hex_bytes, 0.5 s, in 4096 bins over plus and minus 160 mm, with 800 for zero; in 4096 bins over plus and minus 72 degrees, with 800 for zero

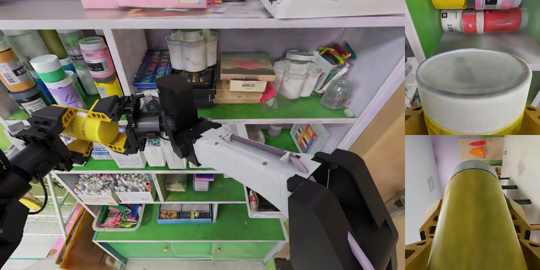R -222 260 298, -100 2 -7, 2 100 -2, 65. L -272 260 306, 26 2 97, 0 -100 2, 65. Camera 617, 0 69 73, 100 1 0

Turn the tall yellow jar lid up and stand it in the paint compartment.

7F37E88058088007F900080E7E77FD8088087FC718
